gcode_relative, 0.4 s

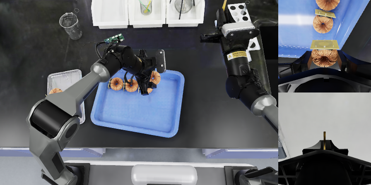R 451 -197 326, 99 12 9, -12 99 3, 4. L 350 12 113, 10 -41 -91, 99 6 9, 53. Camera 2 4 856, 36 7 -93, 2 -100 -7

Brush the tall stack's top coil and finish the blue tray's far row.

T1 G91 G1 X0.5 Y-0.2 Z-0.6 A0.1 B0.0 C-0.3 S0.0
T2 G91 G1 X-7.5 Y-27.9 Z-39.2 A7.2 B3.7 C-7.6 S12.2
